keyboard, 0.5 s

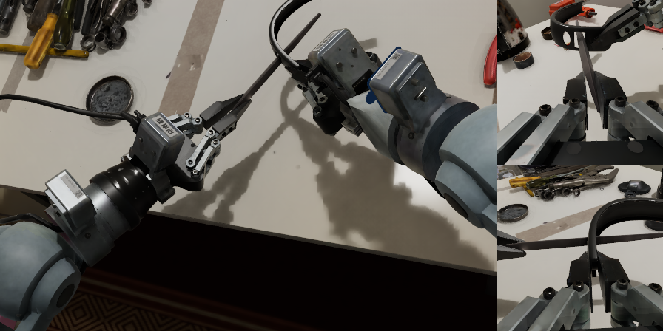R -122 626 400, -64 40 66, 71 -1 70, 8. L -183 625 362, 68 26 69, 67 17 -72, 9. Camera 713, -25 88 40, 96 27 0

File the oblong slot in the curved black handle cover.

R> f1 s1 x8 L> w2 x9
